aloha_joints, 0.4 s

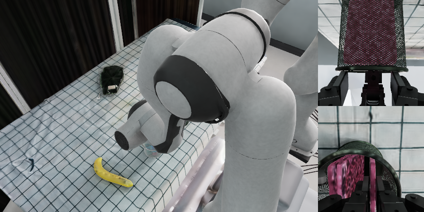R joints -28 8 58 -148 -18 150 -3, 379 -21 97, 1 -4 -100, 6 -100 4, 5. L joints 21 13 -23 -151 -84 118 -65, 372 35 116, 3 -92 -40, 100 3 -1, 44. Camera 18 548 880, 42 -48 -77, -75 -66 -1
[0.358, 0.223, -0.397, -2.634, -1.473, 2.056, -1.133, 0.52, -0.489, 0.135, 1.004, -2.575, -0.307, 2.620, -0.059, 0.06]

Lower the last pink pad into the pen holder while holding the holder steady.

[0.349, 0.252, -0.394, -2.627, -1.478, 2.098, -1.103, 0.51, -0.493, 0.124, 1.011, -2.577, -0.290, 2.618, -0.071, 0.24]
